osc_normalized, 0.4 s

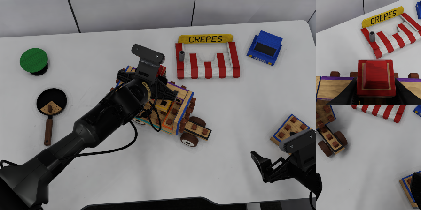R 226 -294 204, 69 28 -67, 38 -93 -1, 99. L 417 -33 214, 63 -33 -71, -46 -89 0, 31. Camera 24 -13 940, 40 -2 -92, -6 -100 0

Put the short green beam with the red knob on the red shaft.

[0.000, 0.000, 0.000, 0.000, 0.000, 0.000, -1.00, 0.002, 0.002, 0.004, 0.000, 0.000, 0.000, 1.00]
